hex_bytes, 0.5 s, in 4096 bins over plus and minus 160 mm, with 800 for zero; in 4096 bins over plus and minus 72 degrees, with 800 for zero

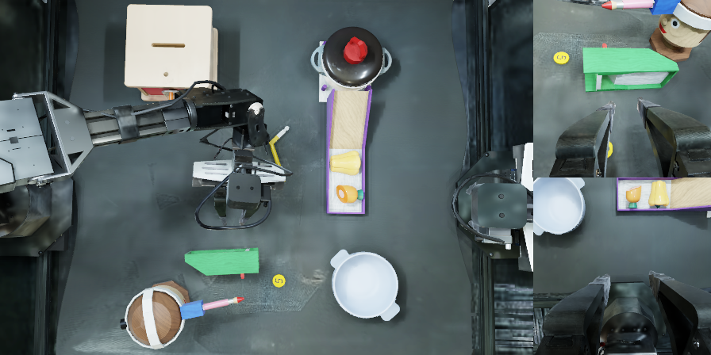R 297 601 -4, -34 94 0, 0 1 100, 36. L -55 770 -27, -14 55 -82, -98 -18 4, 22. Camera 854, 1 100 6, 100 -1 0

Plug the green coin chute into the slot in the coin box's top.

8008008008008008006B271D75698B84583588EA1E
